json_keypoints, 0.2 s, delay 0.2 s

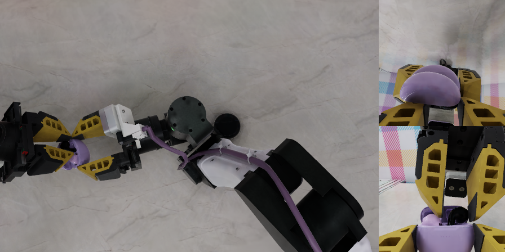R 357 155 91, -19 98 7, 98 19 -1, 49. L 366 176 110, 2 -75 -66, 98 14 -13, 26. Camera 180 -3 780, 28 -3 -96, -10 -100 0
{"right": {"points": [380.0, 37.1, 82.2, 323.2, 147.9, 91.3, 390.8, 161.2, 90.5]}, "left": {"points": [363.1, 265.5, 189.2, 388.2, 178.8, 106.9, 343.4, 172.3, 112.7]}}

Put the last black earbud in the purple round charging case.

{"right": {"points": [380.4, 36.7, 80.6, 343.7, 151.4, 89.7, 370.6, 156.7, 89.5]}, "left": {"points": [360.1, 277.9, 210.6, 384.1, 190.9, 128.3, 340.0, 184.8, 134.2]}}
